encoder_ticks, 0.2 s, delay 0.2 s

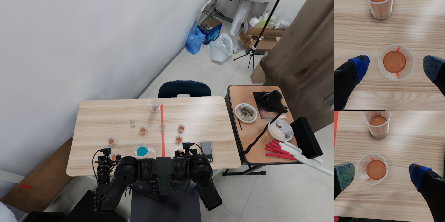R joints -33 20 -15 112 12 -16 -32, 201 -140 101, 65 6 -76, 9 -100 0, 70. L joints 40 -32 -21 90 -33 -16 20, 180 333 82, 64 2 -77, 2 -100 -1, 70. Camera -171 5 1276, 50 -3 -87, -3 -100 2
1669,2275,1878,3328,2189,1863,1682,70,2506,1681,1805,3077,1671,1867,2274,70

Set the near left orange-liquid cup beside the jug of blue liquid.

1670,2275,1878,3328,2189,1863,1682,70,2453,1689,1859,2984,1709,1862,2215,70
